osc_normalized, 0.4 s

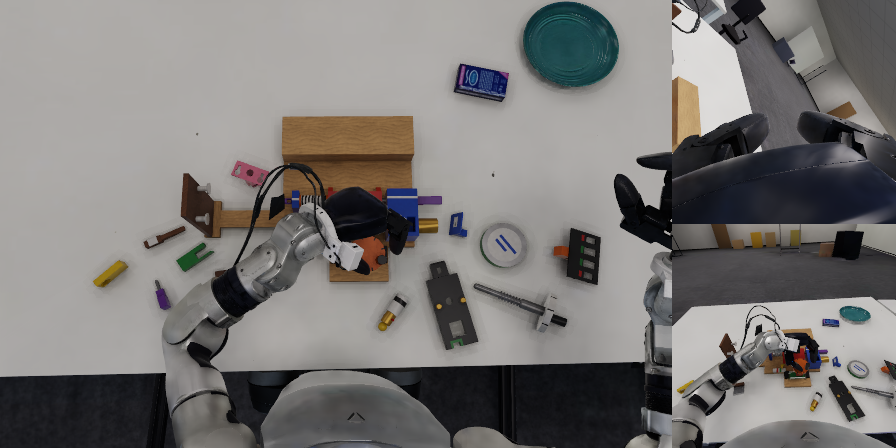R 317 -274 362, 58 82 -4, 46 -28 84, 21, tips -19 65 119, -19 102 118, -53 46 56. L 259 -39 116, -51 -38 -77, 54 -84 6, 39, tips 9 60 125, 15 116 123, 51 52 62. Camera 147 23 832, 22 1 -98, 3 -100 0

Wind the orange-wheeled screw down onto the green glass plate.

[0.000, 0.000, 0.000, 0.000, 0.000, 0.000, 0.41, 0.000, 0.000, 0.000, 0.000, 0.000, 0.000, 0.000, 0.000, 0.000, -0.005, -0.007, -0.028, 0.000, 0.000, 0.000, 0.24, 0.000, 0.000, 0.000, 0.000, 0.000, 0.000, 0.000, 0.000, 0.000]
